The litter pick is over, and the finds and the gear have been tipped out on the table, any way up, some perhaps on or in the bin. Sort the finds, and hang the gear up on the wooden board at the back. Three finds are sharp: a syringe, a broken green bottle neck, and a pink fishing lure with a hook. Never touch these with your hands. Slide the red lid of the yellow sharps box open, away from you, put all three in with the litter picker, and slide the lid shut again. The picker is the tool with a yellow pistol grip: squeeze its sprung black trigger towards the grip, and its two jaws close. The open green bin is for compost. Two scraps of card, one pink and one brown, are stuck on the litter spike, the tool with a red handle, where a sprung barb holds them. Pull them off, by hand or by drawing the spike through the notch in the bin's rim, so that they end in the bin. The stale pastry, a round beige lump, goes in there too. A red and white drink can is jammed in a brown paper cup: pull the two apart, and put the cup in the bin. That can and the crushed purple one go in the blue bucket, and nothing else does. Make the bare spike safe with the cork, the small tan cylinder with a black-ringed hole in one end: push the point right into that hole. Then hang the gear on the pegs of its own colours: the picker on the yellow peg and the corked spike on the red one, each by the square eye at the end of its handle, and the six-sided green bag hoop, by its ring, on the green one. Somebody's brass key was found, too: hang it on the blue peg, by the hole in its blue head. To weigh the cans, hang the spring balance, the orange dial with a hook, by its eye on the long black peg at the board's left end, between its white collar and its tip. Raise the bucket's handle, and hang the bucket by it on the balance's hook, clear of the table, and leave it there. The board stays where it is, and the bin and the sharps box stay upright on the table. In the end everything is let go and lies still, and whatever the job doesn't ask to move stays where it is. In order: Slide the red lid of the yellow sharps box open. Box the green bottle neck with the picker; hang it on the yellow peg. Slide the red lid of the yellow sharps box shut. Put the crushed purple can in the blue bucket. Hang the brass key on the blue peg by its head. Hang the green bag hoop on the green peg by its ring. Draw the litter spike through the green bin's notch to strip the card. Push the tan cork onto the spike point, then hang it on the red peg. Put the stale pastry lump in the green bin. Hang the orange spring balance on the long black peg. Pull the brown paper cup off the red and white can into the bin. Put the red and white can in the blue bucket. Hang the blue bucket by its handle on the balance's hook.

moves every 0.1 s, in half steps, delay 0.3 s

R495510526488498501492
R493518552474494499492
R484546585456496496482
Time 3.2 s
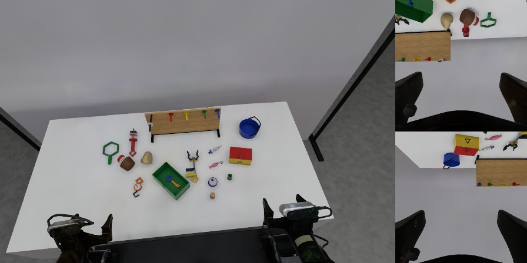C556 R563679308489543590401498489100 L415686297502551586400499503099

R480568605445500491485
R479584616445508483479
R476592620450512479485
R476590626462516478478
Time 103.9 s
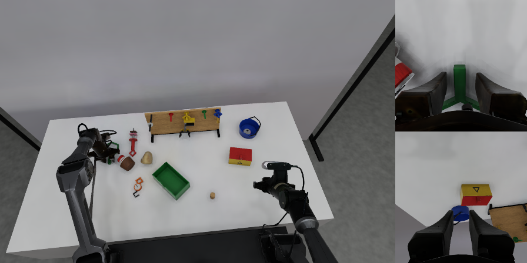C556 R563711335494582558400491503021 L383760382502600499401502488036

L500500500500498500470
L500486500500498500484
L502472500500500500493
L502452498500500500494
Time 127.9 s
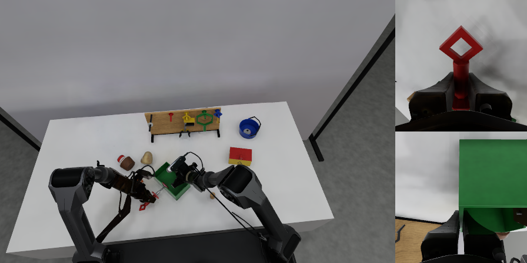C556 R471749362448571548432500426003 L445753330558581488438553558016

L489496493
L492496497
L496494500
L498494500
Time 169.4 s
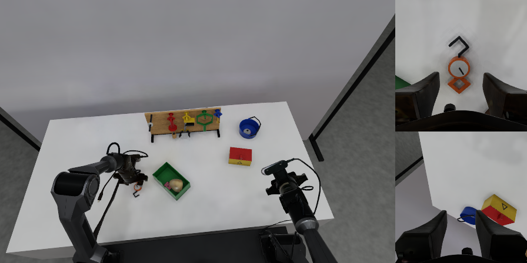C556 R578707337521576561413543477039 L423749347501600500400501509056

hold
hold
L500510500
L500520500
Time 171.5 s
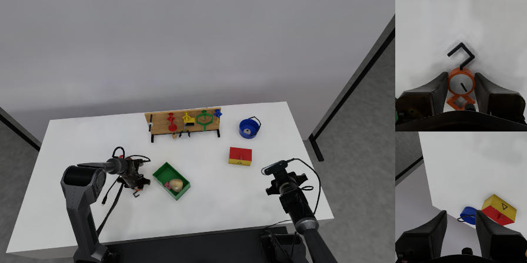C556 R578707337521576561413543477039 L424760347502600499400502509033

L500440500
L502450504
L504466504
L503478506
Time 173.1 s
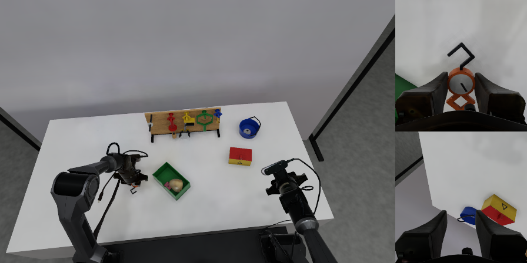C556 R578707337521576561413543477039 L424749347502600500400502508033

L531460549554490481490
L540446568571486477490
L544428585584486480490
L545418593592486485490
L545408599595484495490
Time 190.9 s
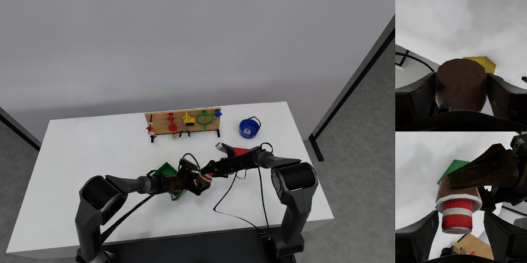C556 R505724349422562500438422487062 L503730344576559528445534577062

R502504502
R502504502
hold
hold
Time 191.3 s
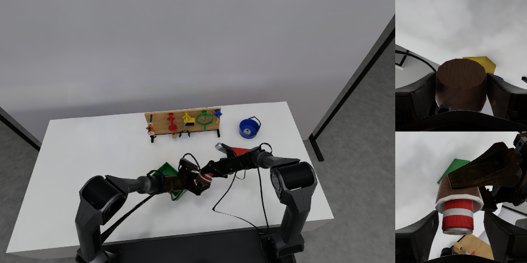C556 R505725349422563501438423487062 L503730344576559528445534577062

hold
R500500500500500502462
R500498500500500502462
R500498500500500502476
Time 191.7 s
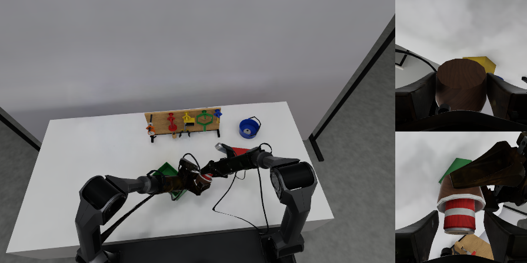C556 R505725349423563502437423487062 L503730344576559528445534577062

R500498500500500502485
R498498500500500500485
R498500500500500500485
R502496502 L496502498
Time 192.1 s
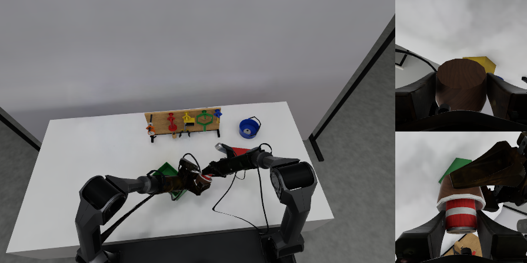C556 R505725349422563502437423487040 L503730344576559528445534577062

R507494507 L494504495
R509492511 L491508491
R511488513 L487512489
R514484517 L483516484
R516482522 L480522482
R520480526 L476526480
R519480528 L476526482
R518482526 L477522484
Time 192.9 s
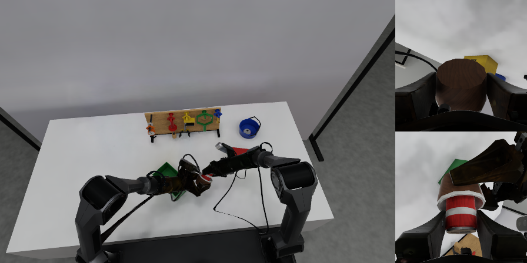C556 R506724349422563500438423488040 L503730343577557528447533578062

R514480519 L477520486
R511482513 L481518490
R509484511 L483516492
R505486507 L484514496
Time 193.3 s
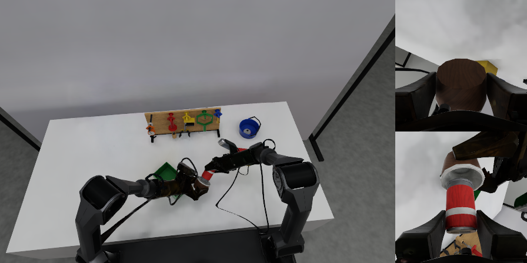C556 R509722353422563502437423488040 L501733339577558528447533578062

R503488506 L486512497
R504490504 L488512499
R504490504 L488512499
R504490504 L488512499
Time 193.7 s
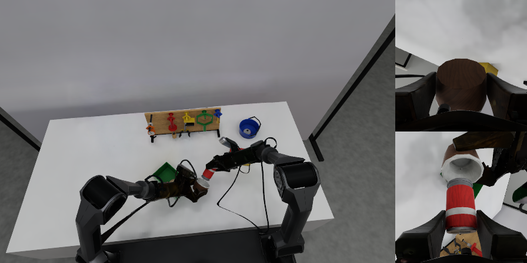C556 R509722354422563501437423488040 L500733338577558527447533578062

R502490504 L488510499
R502492504 L488508499
R500494502 L492506501
R500496502 L496502502
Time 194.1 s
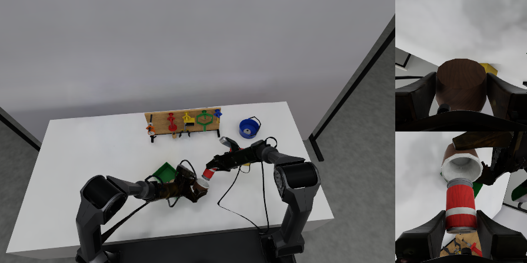C556 R510721354422563501437423488040 L500734338577558528447533578062

hold
hold
hold
R518502524497502490490 L483492514503488512490
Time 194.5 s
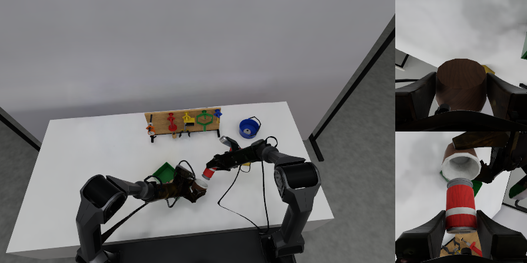C556 R510721354422563501437423487040 L498735338576559528446534577062

R534506547494506481490 L463484529505478527490
R564514583490514463490 L427478547500460544490
R584528605487520448490 L406472557494448558490
R599534620488528437490 L391478562478440558490
R604536627491536431490 L388482559467434555490
R608536631499546432490 L393498546449436545490
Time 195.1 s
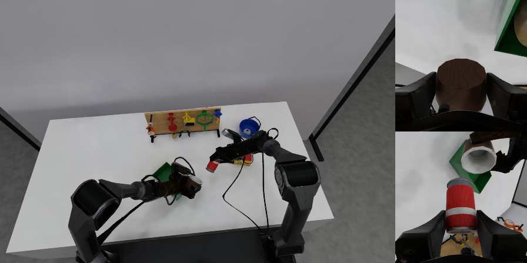C556 R517720367434575504425434491040 L488733345556572540427520565062

R610534631505552432490 L396508540440434538490
R610532633513560433490 L402522533433440528490
R605528635520562436490 L411532522430444521490
R603524637530566439490 L437526510443460512490
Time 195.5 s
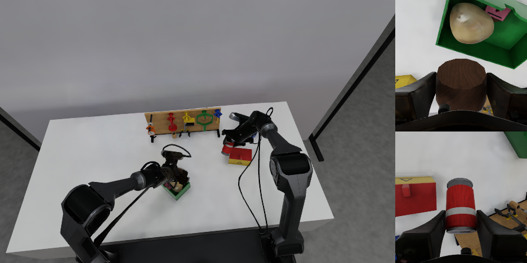C556 R536723389469594514406467512040 L471731355518591536405507530062

R603520639540568444490 L456518502455472506490
R599516634549566451490 L478508496474486503490
R594512630555562455490 L492500495488496501490
R568508603547544466490 L499496494
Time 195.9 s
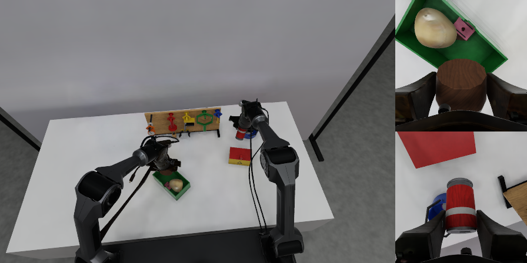C556 R553726411512594531410497544040 L459737359504600508400504501062

R545506577541530476490 L498494496
R520504540523514486490 L498494498
R502502522513504493490 L498494498
R493502513506498499490 L500494498
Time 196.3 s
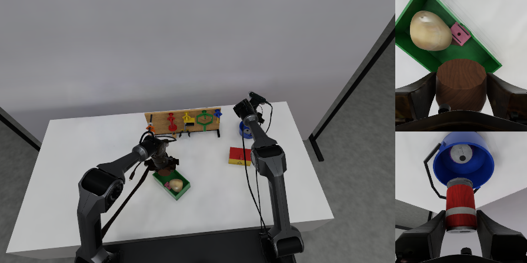C556 R566728427540580544426500567040 L458738359504600503400504499061

R487504509502494498490 L500494500
R487506509502494498490 L500494500
R487506509 L500496500
R489506507
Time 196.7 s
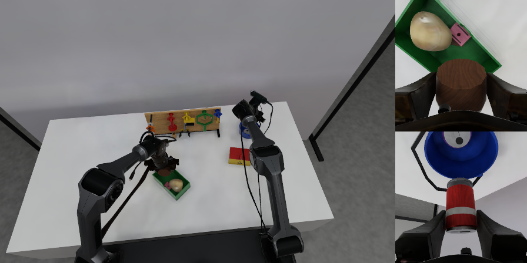C556 R569728430546575547430498572040 L458737358504600503400504499061

R493502505
R496500504
hold
hold
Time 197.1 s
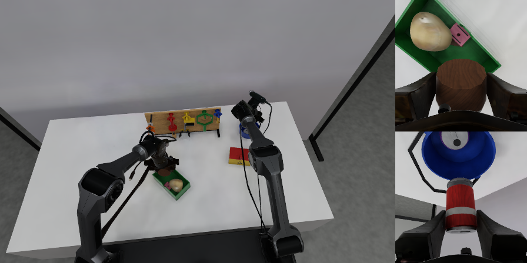C556 R567728431545575549429498570040 L458737358504600502400504499061

hold
hold
hold
hold
hold
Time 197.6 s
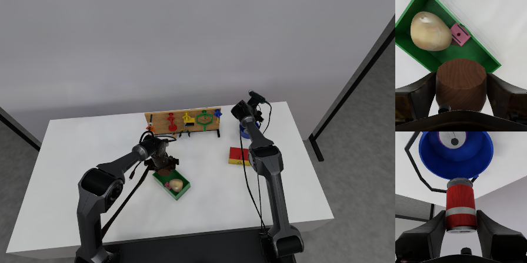C556 R567729431545575549428498570040 L458737359504600503400504499061

hold
R500514502 L500514500
R500528502 L500526500
R498548502 L500546500
R498564500 L500564498
R498570500 L498574498
R500570500 L498574498
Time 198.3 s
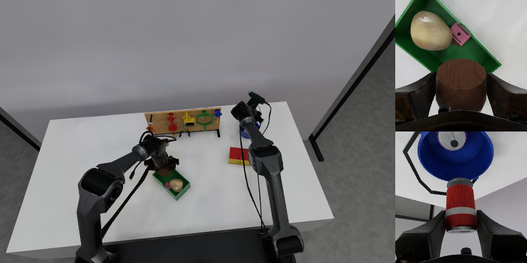C556 R567731431545574549428498569040 L458737359504600503400504499061

R500554500 L498560498
R500538500 L496548498
R502520500 L496532498
R502508500 L494522497
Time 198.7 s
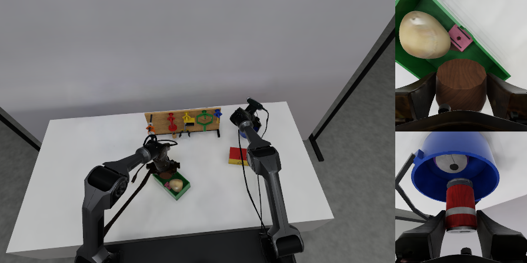C556 R567743431545575549428498569040 L458748359504600502400504499061

L494516497
L494516497
L494516495
L494514495
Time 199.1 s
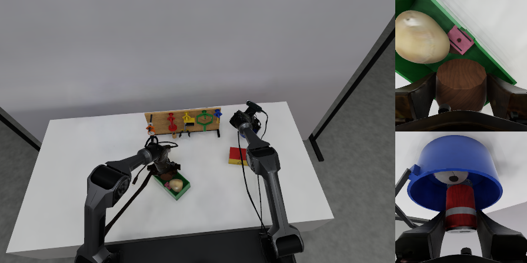C556 R567745431545574549428498569040 L458750359504600503400504499061

L496512496
L496508498
L498504500
hold
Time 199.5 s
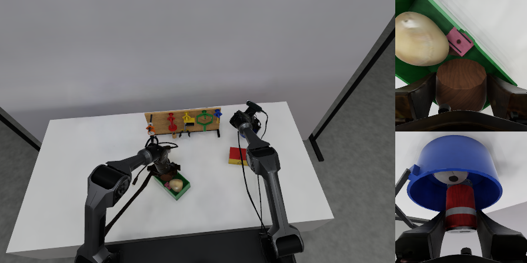C556 R567745431545574549428498569040 L458751358504600502400504499061

hold
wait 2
R500500500500500500514 L500500500498500502514
R500500500500500500511 L500500500498500502511
R500500500500500500507 L500498502500500500507
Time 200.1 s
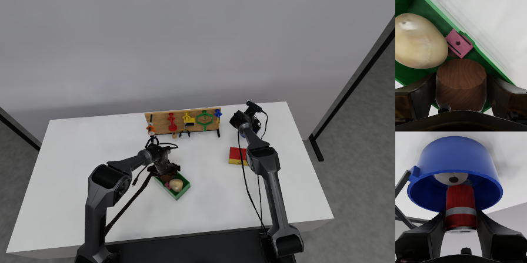C556 R567745431545574549428498570040 L458752358504600502400504499061

L500496504
L502496504
hold
hold
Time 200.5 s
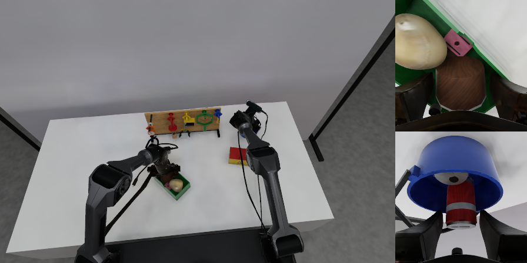C556 R567745431545574549428498569050 L458752358504600502400504499072

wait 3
R496486496 L500484500
R493472493 L500470500
R490450483498498502500 L494448497
R486432477498494504500 L491432493
R490438459495482510493 L465424472502498498500
R497452445494472518493 L438426454504498496500
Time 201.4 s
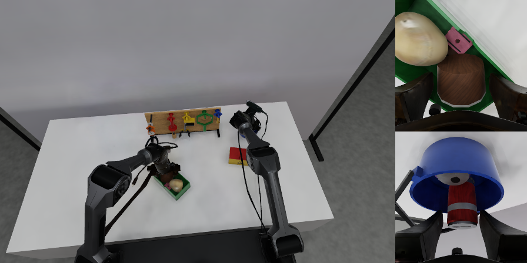C556 R566743430545575549428498569050 L458748358504600503400504499072

R496472433499460526490 L408432429508496497500
R505480426507454533493 L392440415513494495500
R507488426524454539490 L388442413523490492500
R503490430538454542493 L388442417531488491500
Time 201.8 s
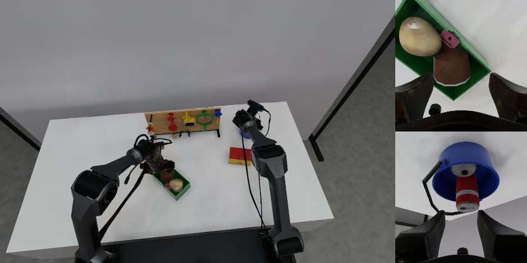C556 R565735421533580551419496559041 L449735352505600506400505498072

R495496449549462537492 L388440417539482494500
R501490474544476520495 L429462447529488495500
R509490487557484514500 L429462447532484497500
R522498502568494503500 L421458442542480500500
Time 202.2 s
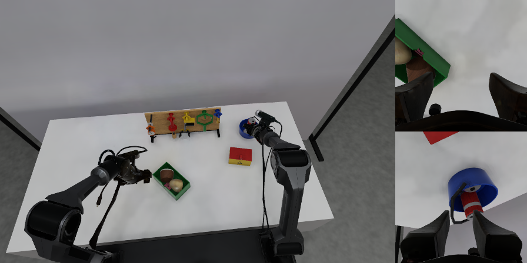C556 R566737407500576565411470535029 L429724338507597521401509492072

R529512511577498493500 L406450429552472501500
R529520515564502484500 L427462443546476502500
R529516515550506483500 L450474461536482505500
R523502510531506487500 L475488484520490502500
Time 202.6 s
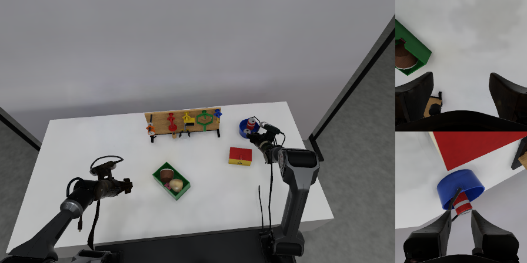C556 R566739405489551586411456515027 L415715328504590544402513482072

R517494508517506494500 L490496495510496501500
R516492506508506497500
R514494503504504498500 L502504500
R512496503504504498500 L502504500
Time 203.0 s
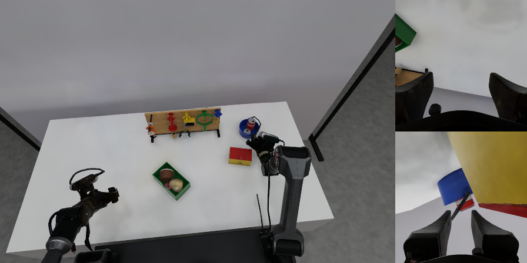C556 R568743407492534594409459507027 L408712323498583556404514477072

R512496503504504498500 L502504500
R510496503
R508498503
R506498503
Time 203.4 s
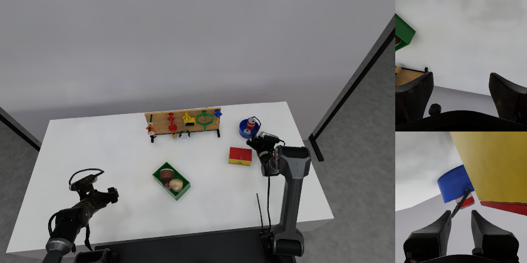C556 R569742407493532594409460507027 L408712323498582557404513477072

hold
hold
hold
hold
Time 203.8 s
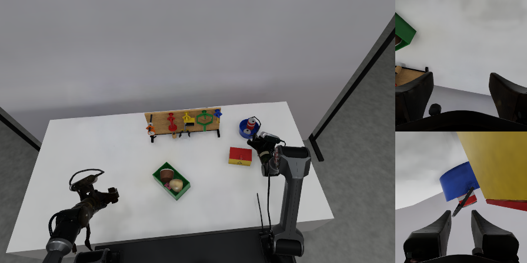C556 R570742407494531595409460508027 L409712323498582557404514477072

R499502506
R501504514
R502508522
R503512528
R503516530
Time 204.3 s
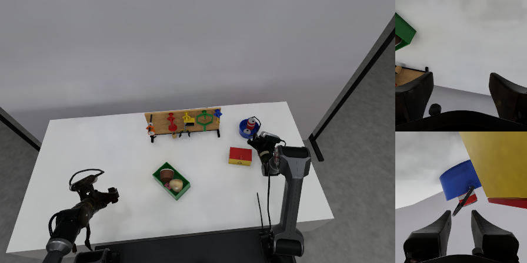C556 R570742408494531595409460508027 L409712323498582557404514477072

R503518528
R502516520
R501514514
R499512506
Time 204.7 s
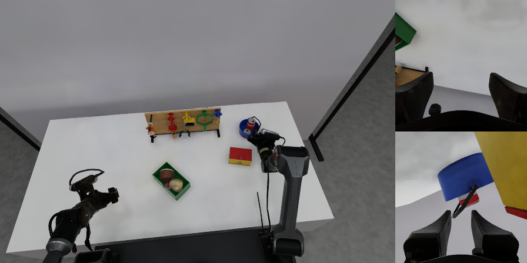C556 R571742414495529596408461507027 L409712323498582557404514477072

R498510502
R498510498
R498508498
R498508498
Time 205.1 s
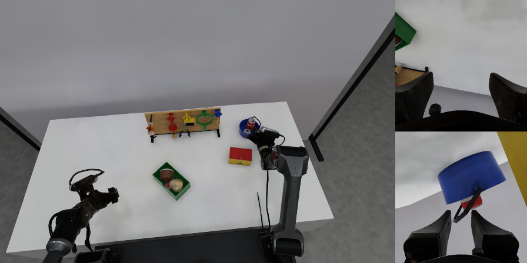C556 R571743416495529595408461508027 L409712323498582557404514477072

R496508498
R496506498
R496504498
hold
hold
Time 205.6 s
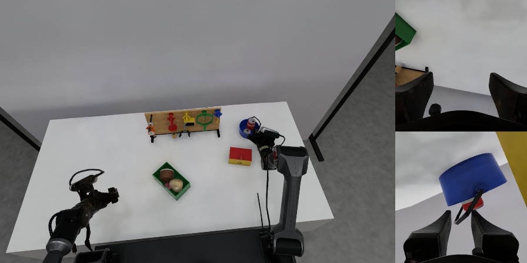C556 R571744416495531595409460509027 L409712323498582557404514477072

hold
R494496499501500494500
R490492501499502488500
R484486500498502476492
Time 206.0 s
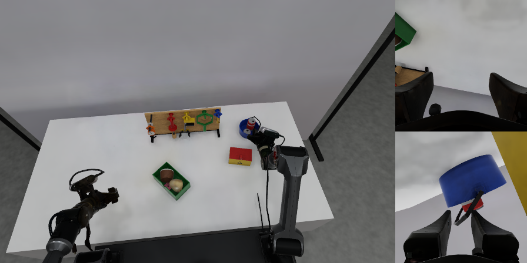C556 R571744416495531595409460508027 L409712323498582557404514477072

R478478502497502468492
R474472503498502462492
R472472501498502460500
R470478501498502462495
R470480501498502464500
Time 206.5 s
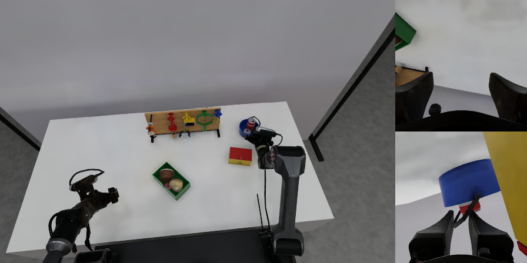C556 R569743416499533594404472509019 L409712323498582557404514477072

R478484500499502472500
R484484502500502480500
R491482505503502488500
R495482506503502494500
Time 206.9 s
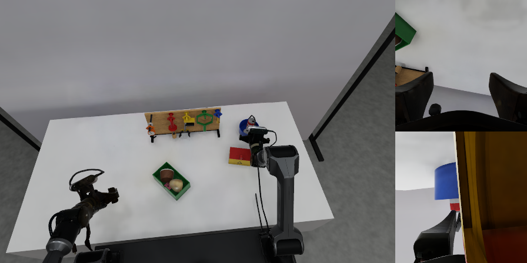C556 R564742416507535593401495509013 L409712323498582557404514477072

R495482506
R498482504
R498482504
R498482504
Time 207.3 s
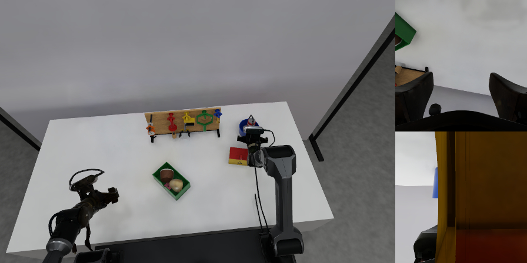C556 R563742416509536593400500509013 L409712323498582557404514477072

R498486504
R498490502
R498494502
hold
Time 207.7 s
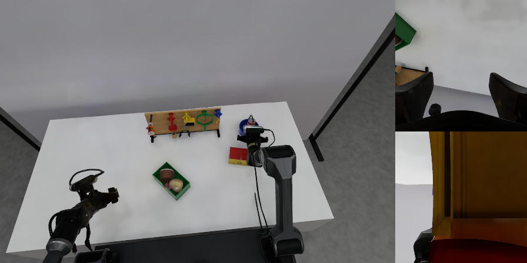C556 R563740416509535593400500510013 L409712323498582557404514477072

hold
hold
R500500500500500500487
R500500502500500500487
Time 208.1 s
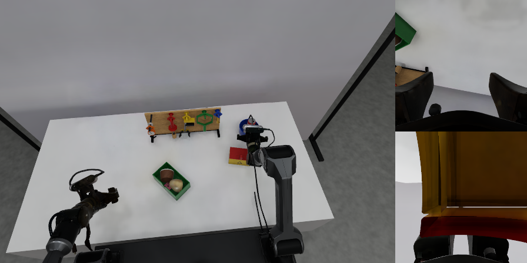C556 R563739416509534593400500510013 L409712323498582557404514477072

R500492500
R502482500
R502468500
R502454500
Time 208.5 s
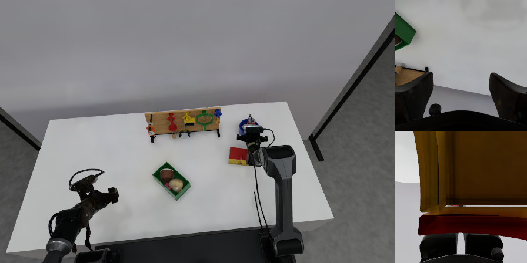C556 R563739416509534593400500510005 L409712323498582557404514477072

R504444500
R504440502
R506452501
R506464501
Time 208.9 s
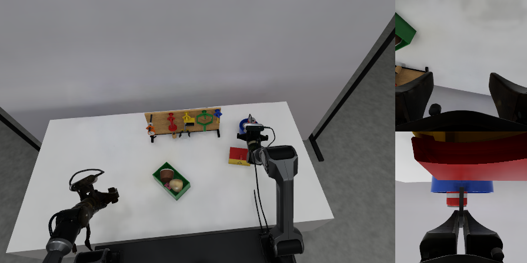C556 R562735416509536593400500509005 L409712323498582557404514477072

R506476499
R504484498
R504488500
R504486500
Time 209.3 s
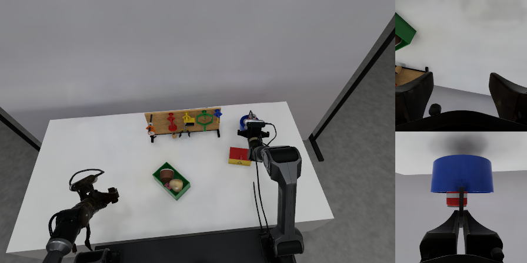C556 R562730416508536593400500509005 L409712323498582557404514477072

R506486501
R506486501
R504488502
R502490502
R500492502
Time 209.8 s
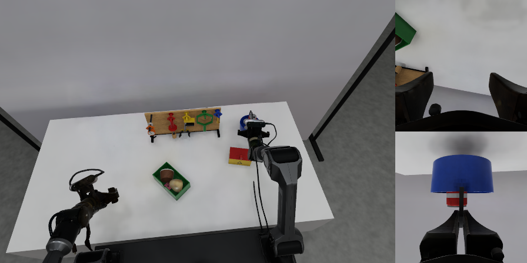C556 R562730416509536593400500509005 L409712323498582557404514477072

R500492502
R502496502
R500498500
hold
